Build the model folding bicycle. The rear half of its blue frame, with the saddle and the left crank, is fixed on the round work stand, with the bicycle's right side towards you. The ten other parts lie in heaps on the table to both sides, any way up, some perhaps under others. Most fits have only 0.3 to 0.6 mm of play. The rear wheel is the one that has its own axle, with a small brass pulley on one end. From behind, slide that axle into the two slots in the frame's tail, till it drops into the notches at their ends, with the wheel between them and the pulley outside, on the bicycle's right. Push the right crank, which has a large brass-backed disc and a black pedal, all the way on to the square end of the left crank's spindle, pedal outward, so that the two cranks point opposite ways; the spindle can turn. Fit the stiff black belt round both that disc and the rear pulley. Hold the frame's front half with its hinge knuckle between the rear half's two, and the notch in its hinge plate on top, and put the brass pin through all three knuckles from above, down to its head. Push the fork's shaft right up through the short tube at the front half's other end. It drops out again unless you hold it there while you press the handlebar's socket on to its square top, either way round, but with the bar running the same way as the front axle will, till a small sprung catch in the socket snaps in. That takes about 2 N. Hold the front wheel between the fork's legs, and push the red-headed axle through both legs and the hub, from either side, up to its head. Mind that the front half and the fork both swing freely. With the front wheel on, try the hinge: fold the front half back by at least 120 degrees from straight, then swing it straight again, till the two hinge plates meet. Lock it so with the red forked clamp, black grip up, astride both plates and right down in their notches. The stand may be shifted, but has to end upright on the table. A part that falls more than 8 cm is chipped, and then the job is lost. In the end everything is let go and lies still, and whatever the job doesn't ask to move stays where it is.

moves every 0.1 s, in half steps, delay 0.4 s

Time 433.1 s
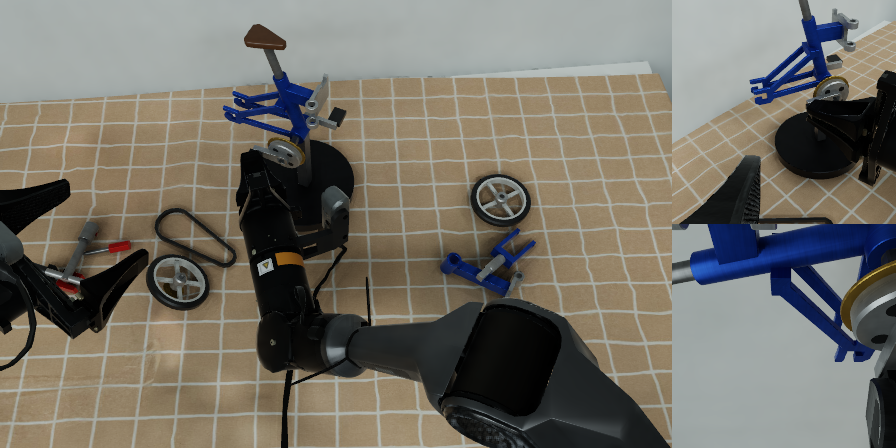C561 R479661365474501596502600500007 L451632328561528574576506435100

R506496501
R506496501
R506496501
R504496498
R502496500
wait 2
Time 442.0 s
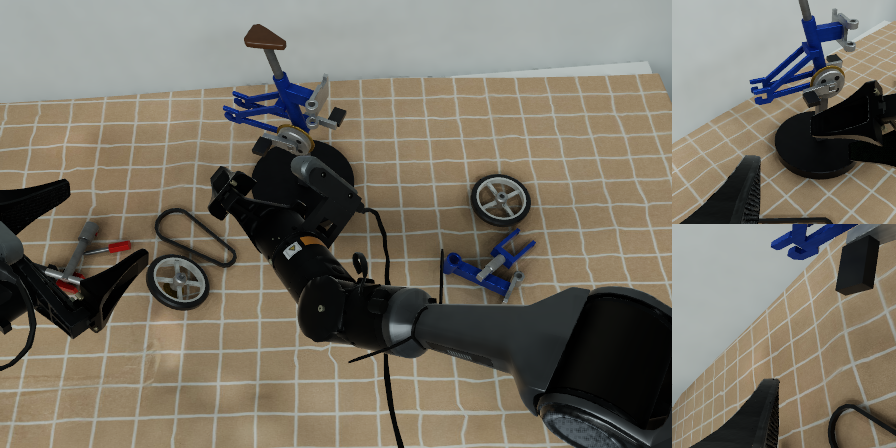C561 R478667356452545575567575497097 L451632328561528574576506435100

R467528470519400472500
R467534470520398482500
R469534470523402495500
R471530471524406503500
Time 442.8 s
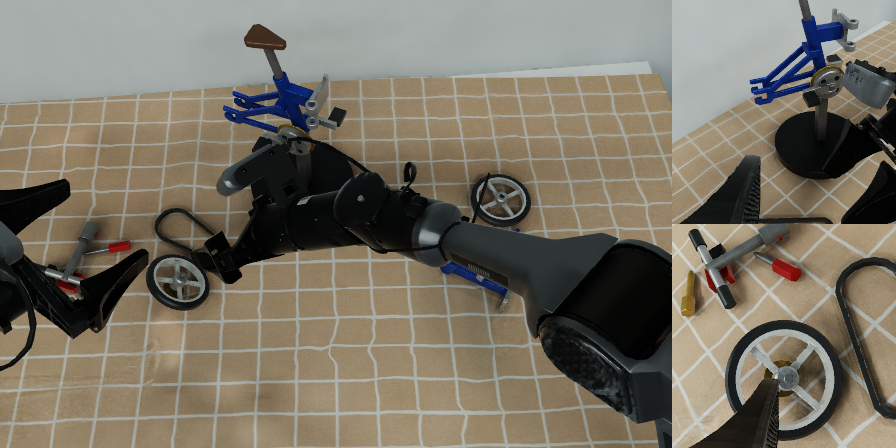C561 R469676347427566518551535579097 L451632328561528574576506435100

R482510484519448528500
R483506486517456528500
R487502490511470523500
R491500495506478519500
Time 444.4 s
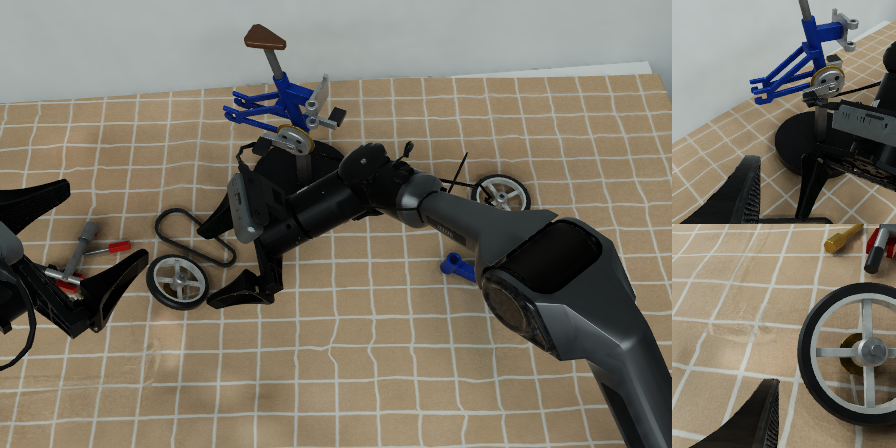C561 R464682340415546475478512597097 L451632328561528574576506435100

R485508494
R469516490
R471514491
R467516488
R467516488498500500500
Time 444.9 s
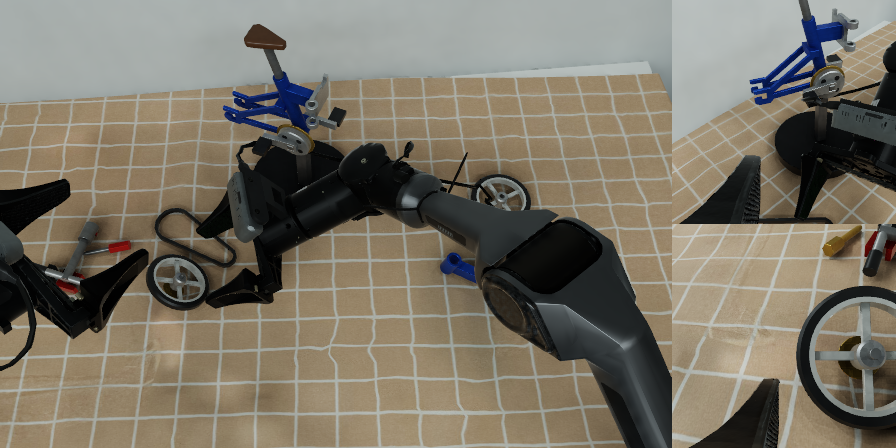C561 R464682341415546475478512597097 L451632328561528574576506435100

R467514492
R471514493
R477510493
R481510494
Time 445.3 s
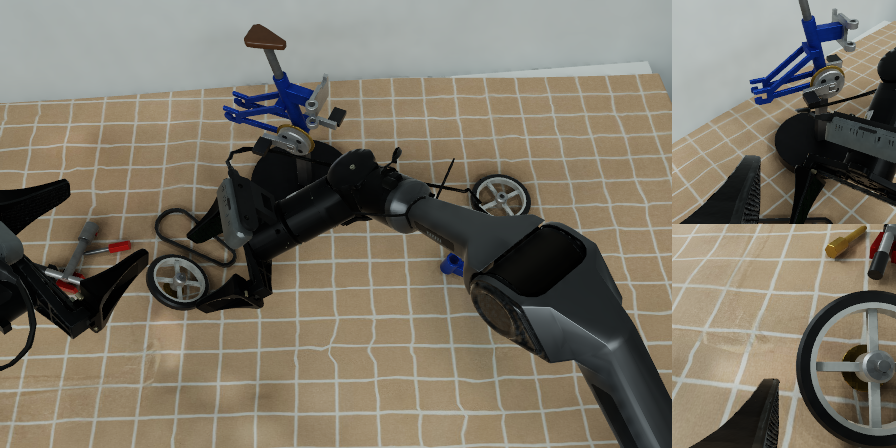C561 R460684340415545474477512597097 L451632328561528574576506435100

R481510494
R479510494
R479510494
R482506496
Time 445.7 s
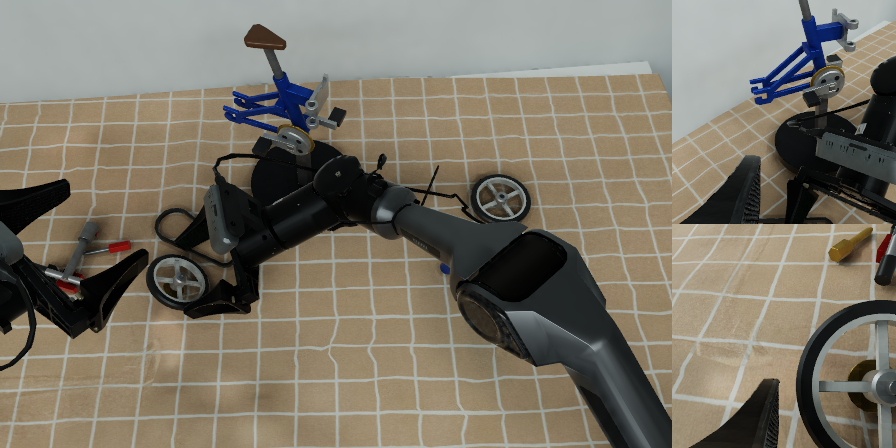C561 R456686339415545473476512596097 L451632328561528574576506435100

R488504497
R492502499
R492502499
R494502499
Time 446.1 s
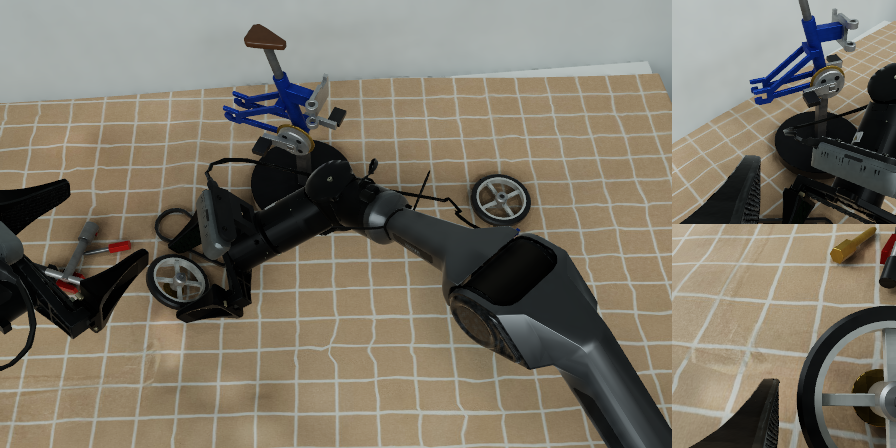C561 R454687338415545473476512596097 L451632328561528574576506435100

R494504497
R496504498
R496502498
hold
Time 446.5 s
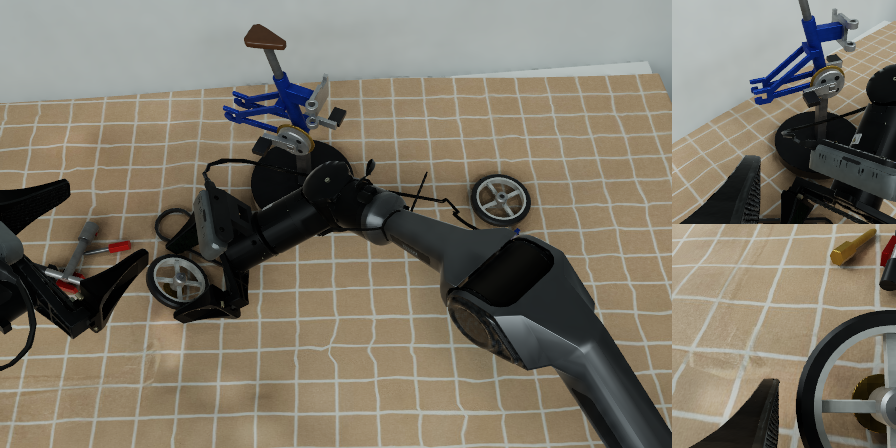C561 R453687338414545474477513596097 L451632328561528574576506435100

hold
hold
hold
R502500500500500500460
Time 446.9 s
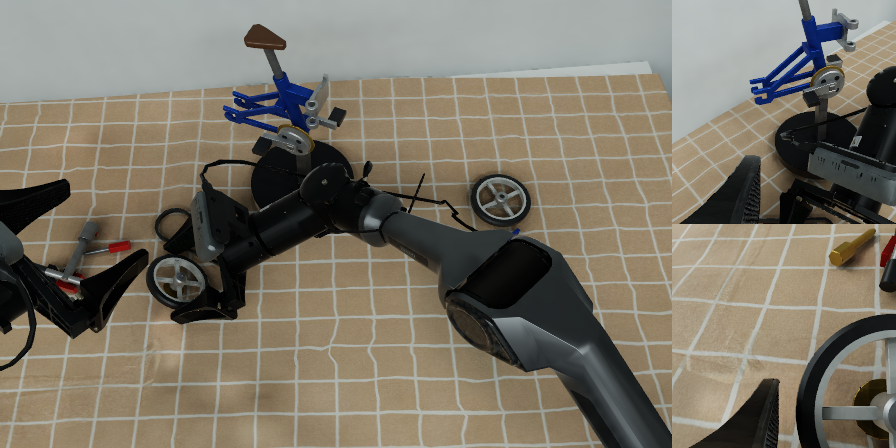C561 R453687338415545474477512597097 L451632328561528574576506435100

R500500500500500500460
R500502500500500500460
R500500500500500500460
R502500500500500500460
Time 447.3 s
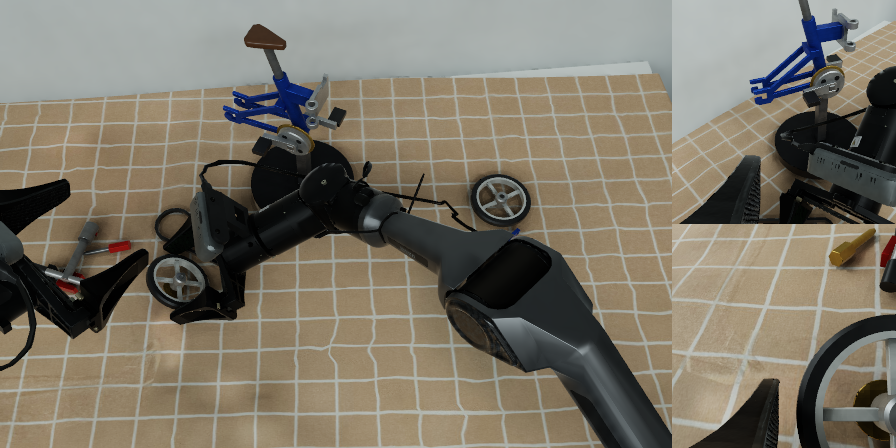C561 R452687338415545474478513597090 L451632328561528574576506435100

R502502500500502500460
R500490500
R500478500500500500490
R500458498
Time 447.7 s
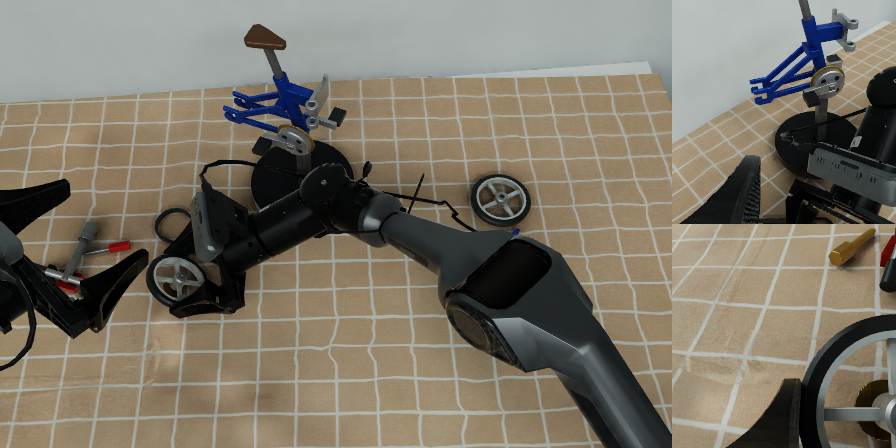C561 R452687338415545474478513597079 L451632328561528574576506435100

R500438498
R500432498
R498434498504496502490
R498452496504494502490
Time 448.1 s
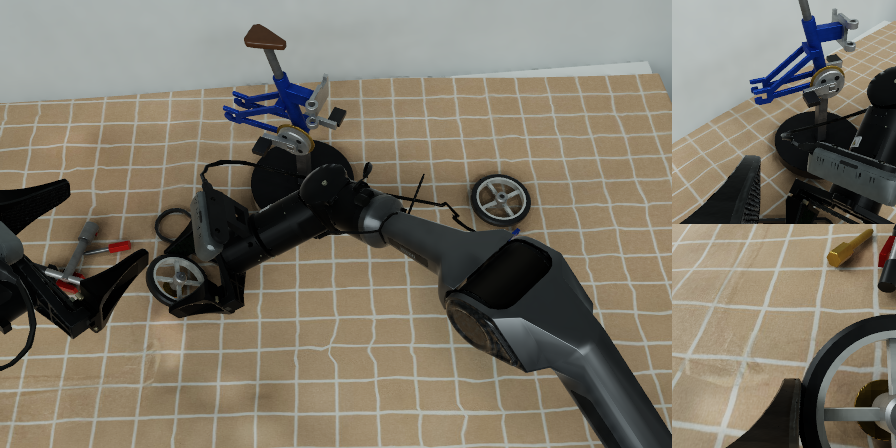C561 R452687338414545475479514597079 L451632328561528574576506435100

R499466494504494502490
R501474494504496502490
R498474496504496504490
R498474496504496504490
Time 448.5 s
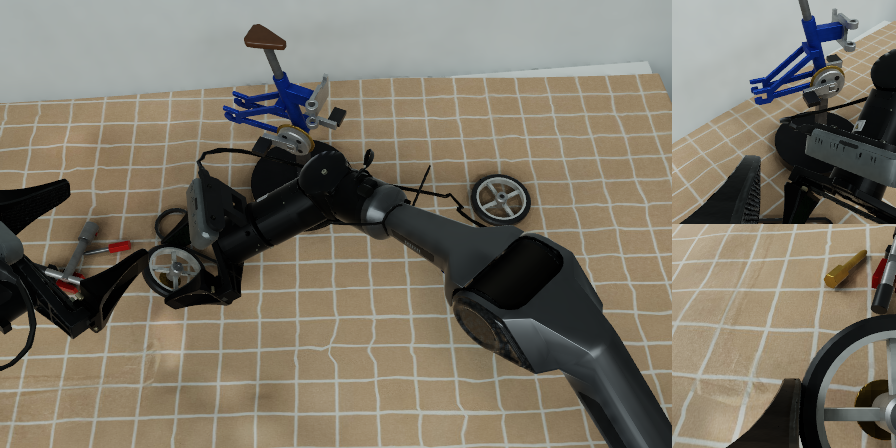C561 R452681338415546475480514597079 L451632328561528574576506435100

R500476496504496502490
R500480496
R498486498
R498492500
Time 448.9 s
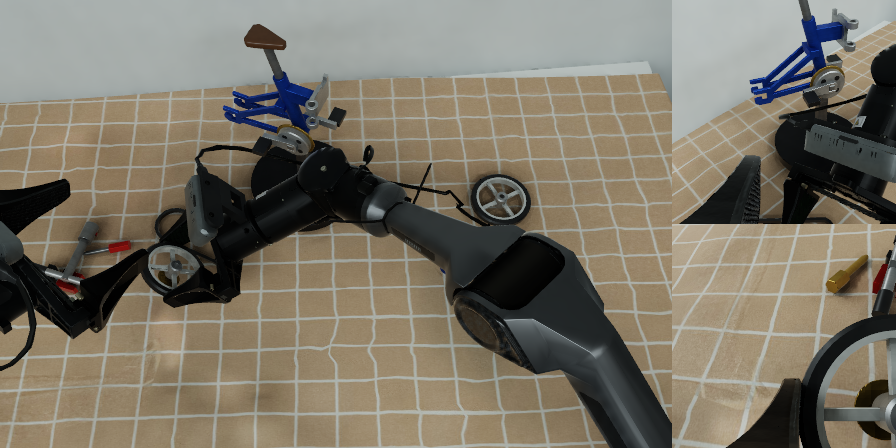C561 R452680338415546475479515597079 L451632328561528574576506435100

hold
hold
hold
hold
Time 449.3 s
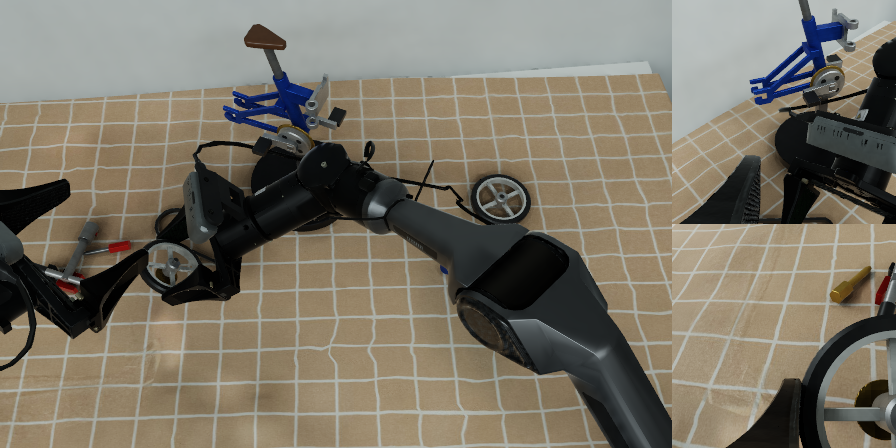C561 R452677338415545474478513597079 L451632328561528574576506435100

R506498501494504499490 L500504498497498506500
R512494499488506497490 L503506494495498511500
R527482493473514493490 L504512486489494525500
R538470486459522487490 L506516479484492538500
R553456478442530483490 L499520470486482553500
R563446479432536482490 L492524463489474563500
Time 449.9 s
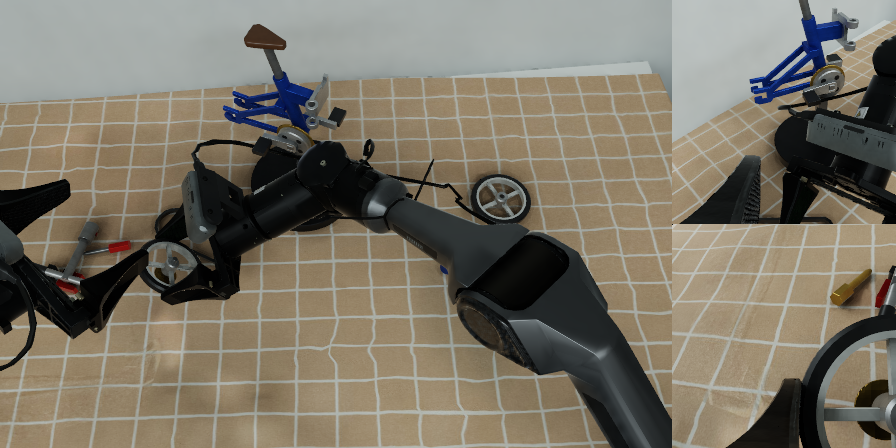C561 R452677338415545474478513597079 L451633328561529574576506435100

R569444480428540482490 L482512464509468563500
R569444478428540482490 L472502467527464559500
R565450477433536484490 L478492467552472542500
R559454477439534487490 L488482466569482528500
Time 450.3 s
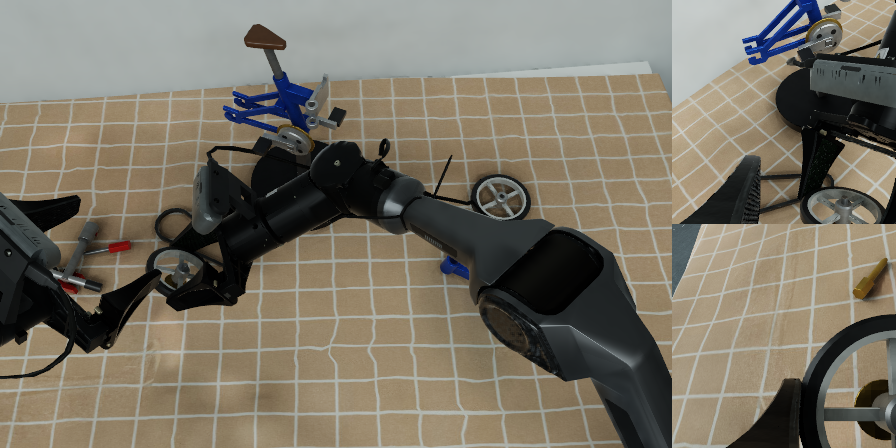C561 R458671333416546473489535593079 L453636324551547572575516436100

R553460480445532490490 L494478463577494515500
R548464483449530490490 L494476461580498507500
R537464490449530492490 L494474461572502500500
R531464493448530494490 L499470460567508494500
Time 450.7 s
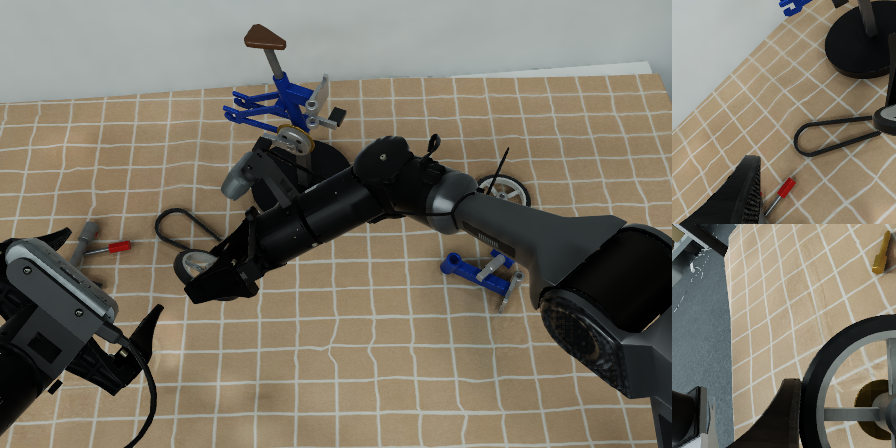C561 R468662329415545473512566574079 L452638317525549584574547451100

R525460497442532495490 L520472464550520486500
R520458498438532495490 L536480470534528482500
R516456500438532495490 L560490487514540479500
R516458500438530497490 L578502503499548478500
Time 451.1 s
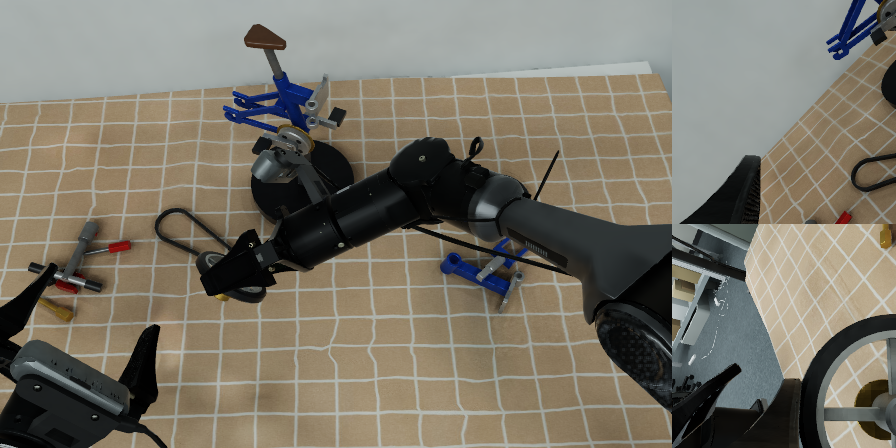C561 R475655325413543475526582551079 L451638311520516597571565474100

R514464500444526498490 L591512516483554476500
R514468502450524498490 L596508527477556475500
R512478503462518500490 L583506528479550475500
R509486505472514499490 L572506524480544478500
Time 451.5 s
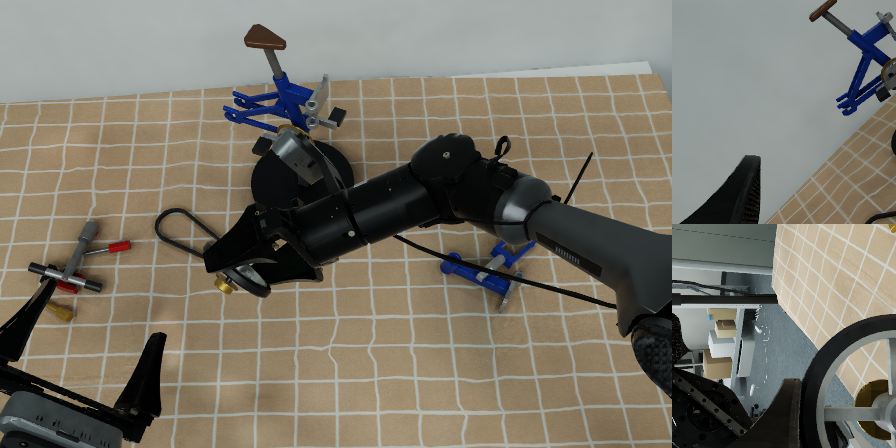C561 R477647324411539477535592519079 L455636308532498595574563476100

R507494505482510500490 L551502514486534482500
R507500505488506501490 L537498508489524487500
R505504507494504501490 L522496500495516491500
R505504507 L515492496501510494500
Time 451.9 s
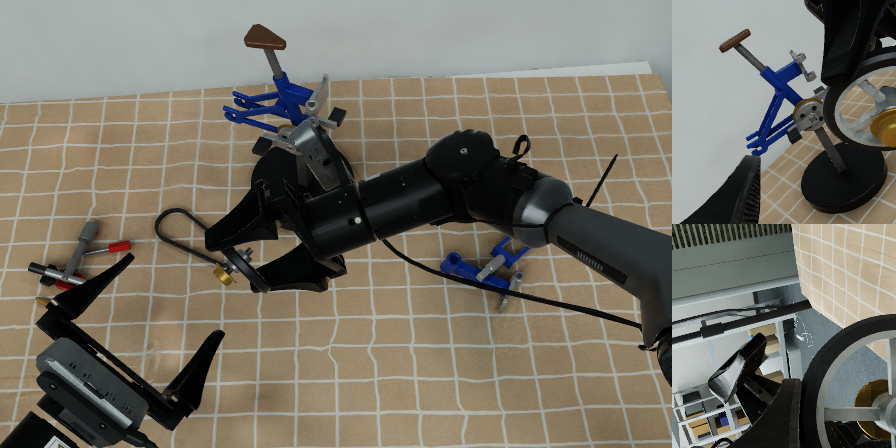C561 R479642323409535478537593493079 L468640313556505583571549449100

R505506507 L511492493502506496500
R505504507 L507492495502504496500
R504504504 L507492495
R502504502 L505492494
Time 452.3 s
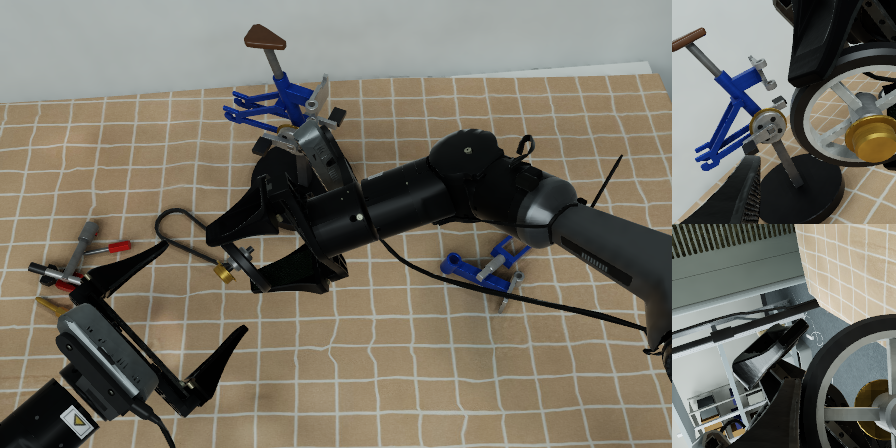C561 R479641323408534479537592488079 L473642316565508575567541438100

L505492494
L504494496
L502496496
L502498498
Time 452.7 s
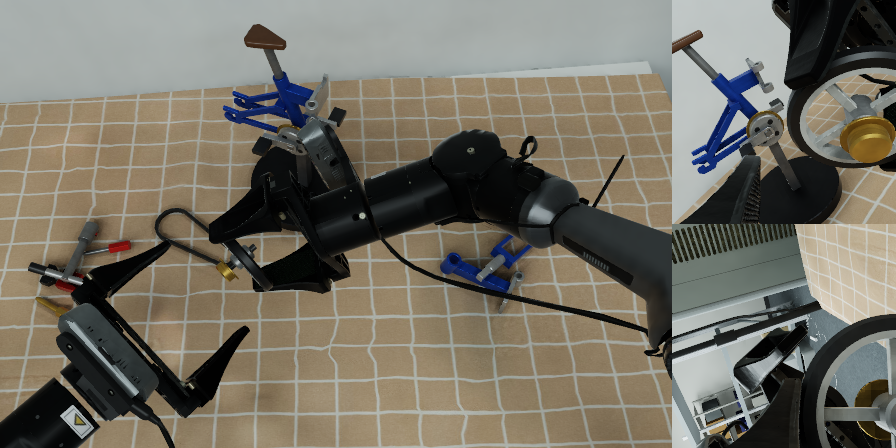C561 R479641324408533479536592486079 L473641316566508575567540437100

hold
hold
hold
L511498511
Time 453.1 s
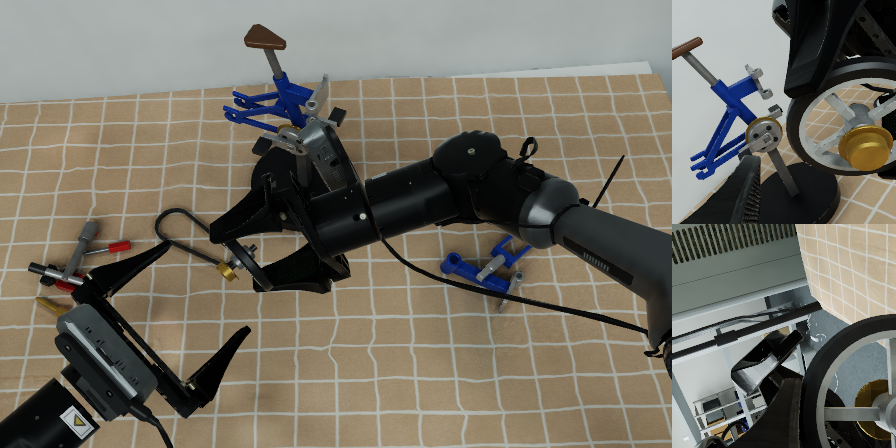C561 R479641324408533479536592486079 L474641315566506574567540437100

L524496523502502502500
L520496522
L515502528
L513508528
L513508530
L511508527
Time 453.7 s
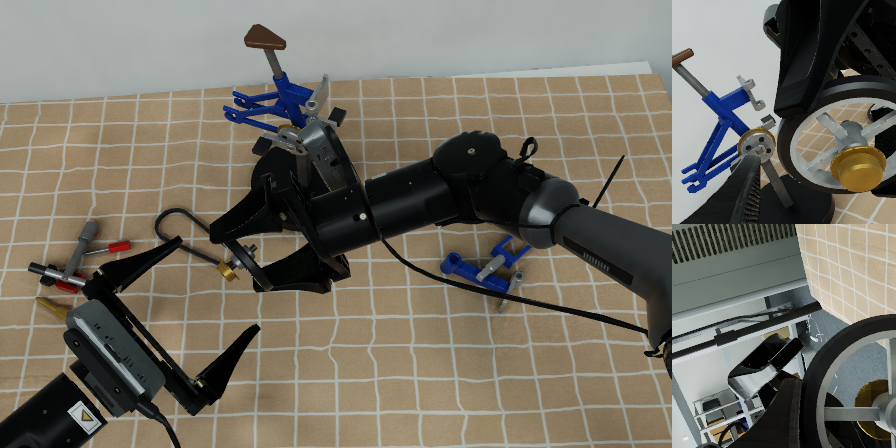C561 R480641324408533479536592486079 L477639316568505573565540436100

L507508523
L506508521
L506508521
L508508521
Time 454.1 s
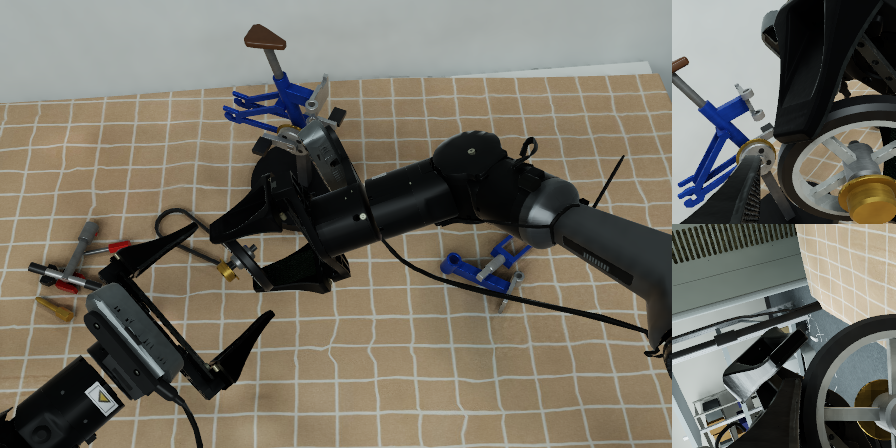C561 R480641324408533479536592486079 L480639319569505573565541436100

L508510519
L504508517
L499508512
L497508510
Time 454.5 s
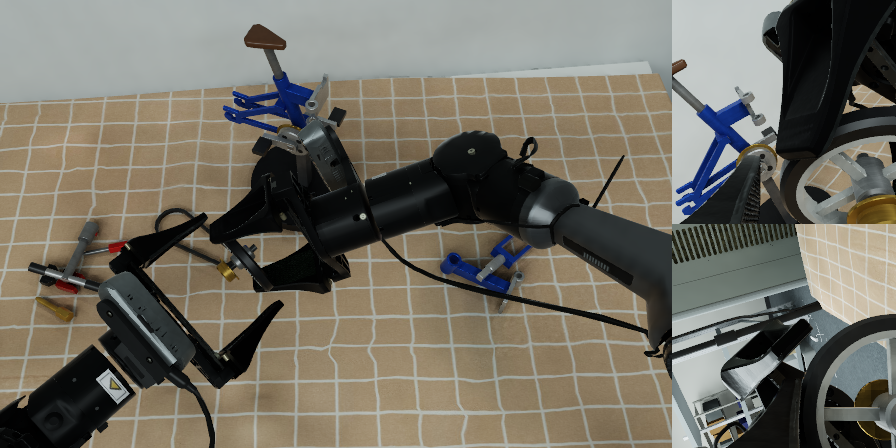C561 R480641324408533479536592486079 L482639322569505573565541436100

L497510508
L497508508
L497508508
L497506506
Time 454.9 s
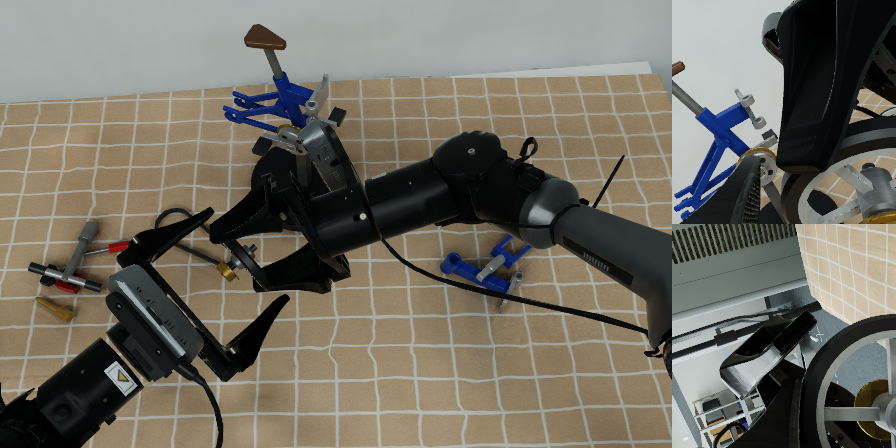C561 R480641324408533479536592486079 L483639323568505573565541436100

L498504504
hold
hold
hold
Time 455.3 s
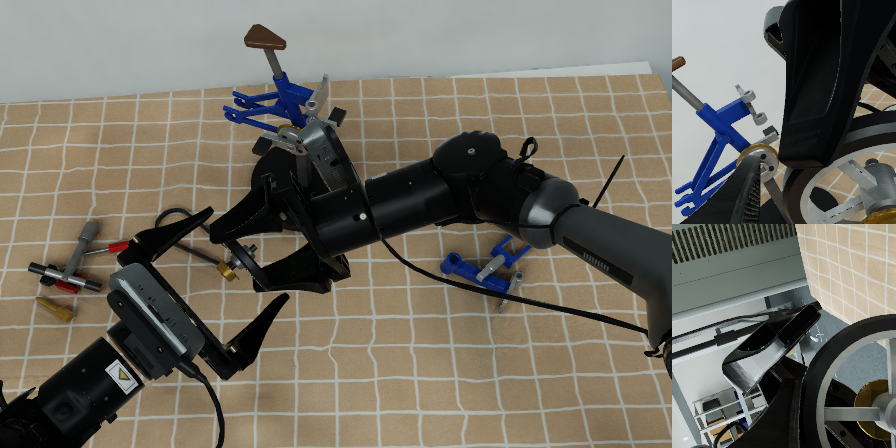C561 R480641324408533479536592486079 L482640324568506573565541436100

hold
L500500500500500498460
L500500500500500498460
L500500500500500498460
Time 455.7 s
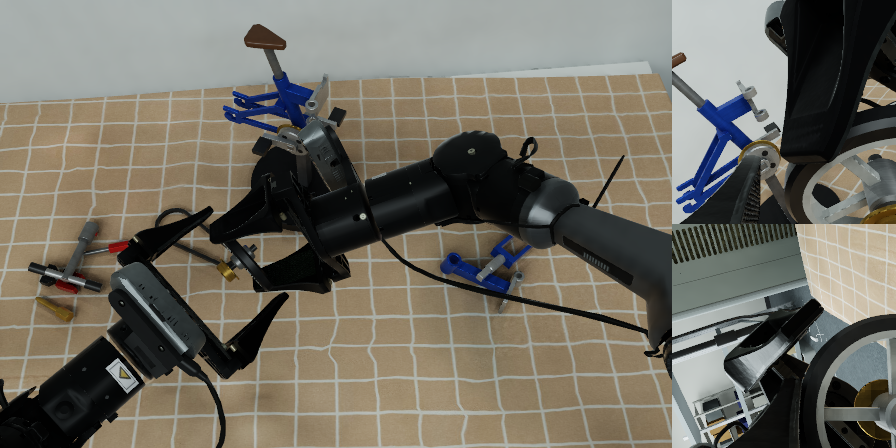C561 R480641324408533479536592486079 L482640324567507574565541437100

L500498498500500498460
L500498498500502500460
L500498498500502500460
hold
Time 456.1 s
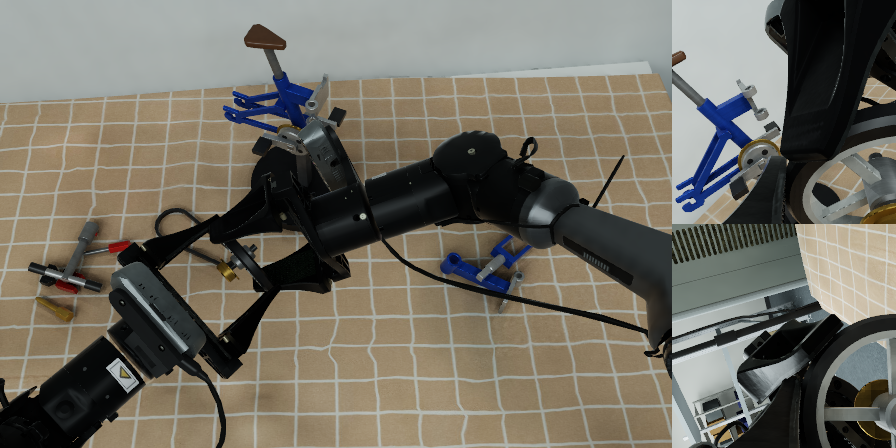C561 R480641324408533479536592486079 L482641324567507574565541437079

hold
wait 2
R500500500500500500521
R500498500500500500521
R500500500500500500517
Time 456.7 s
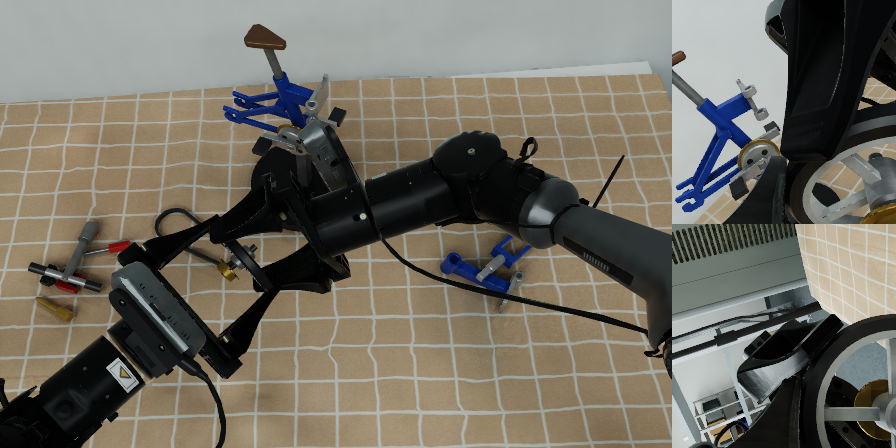C561 R480641324408533479536592486079 L482641324567507574565541436079

hold
hold
hold
hold
